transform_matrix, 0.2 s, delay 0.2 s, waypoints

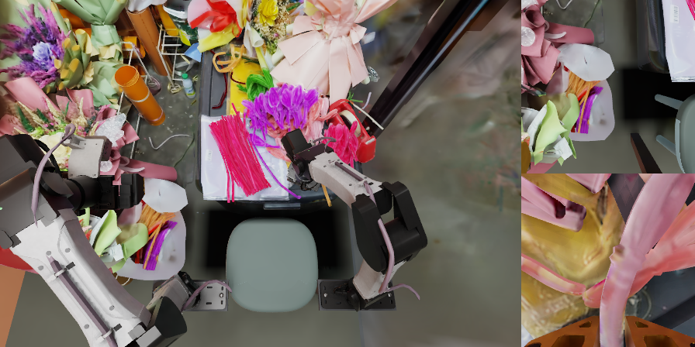R 336 -100 27, 16 -10 -98, -44 -90 2, 11. L 225 345 311, 43 -1 -90, -1 -100 0, 94. Camera 43 42 869, 35 -1 -94, 0 -100 1
right matrix: 0.886 -0.435 0.160 0.336 -0.424 -0.900 -0.100 -0.100 0.187 0.021 -0.982 0.027; gripper: 0.011
left matrix: 0.901 -0.009 0.433 0.225 -0.006 -1.000 -0.008 0.345 0.433 0.005 -0.901 0.311; gripper: 0.094

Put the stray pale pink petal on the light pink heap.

right matrix: 0.893 -0.375 0.251 0.323 -0.366 -0.927 -0.082 -0.089 0.263 -0.019 -0.965 0.093; gripper: 0.000
left matrix: 0.902 -0.007 0.432 0.225 -0.005 -1.000 -0.006 0.345 0.433 0.003 -0.902 0.311
